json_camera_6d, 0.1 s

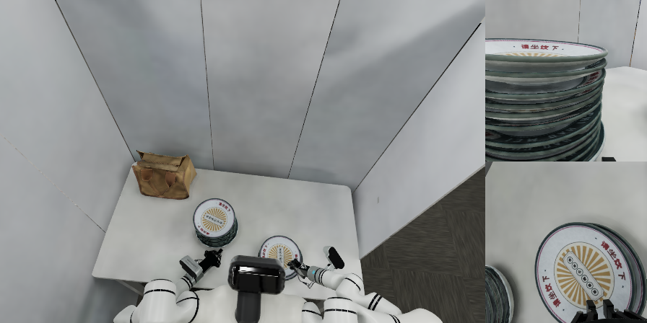R 205 440 1234, -43 11 89, 57 80 17, 14. L -101 411 1344, 61 -40 69, 76 55 -35, 0. Camera 1387, 2 -54 -84
{"right": {"position": [0.205, 0.440, 1.234], "rotation": [0.699, -0.583, 0.414, 0.569, 0.804, 0.174], "gripper": 0.014}, "left": {"position": [-0.101, 0.411, 1.344], "rotation": [0.235, -0.732, -0.639, 0.759, 0.549, -0.349], "gripper": 0.000}}

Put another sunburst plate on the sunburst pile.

{"right": {"position": [0.160, 0.401, 1.234], "rotation": [0.673, -0.611, 0.417, 0.580, 0.785, 0.215], "gripper": 0.014}, "left": {"position": [-0.101, 0.411, 1.344], "rotation": [0.236, -0.732, -0.639, 0.758, 0.550, -0.350], "gripper": 0.000}}
